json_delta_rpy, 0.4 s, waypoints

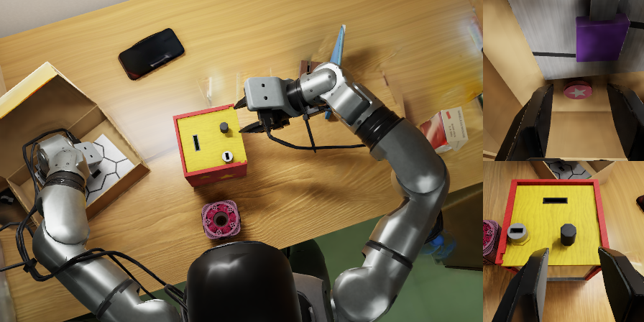R 319 -26 167, -4 82 -58, 100 4 -1, 36. L 271 357 16, -20 35 -92, -87 -50 0, 40. Camera 97 10 942, 19 -3 -98, -15 -99 0

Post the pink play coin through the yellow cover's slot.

{"right": {"position": {"x": 0.0, "y": 0.0, "z": -0.1}, "rotation": {"roll": 0.0, "pitch": 0.1, "yaw": 0.0}}, "left": {"position": {"x": -3.3, "y": 7.2, "z": 2.5}, "rotation": {"roll": 0.9, "pitch": 0.1, "yaw": 0.3}, "grip": 0.43}}
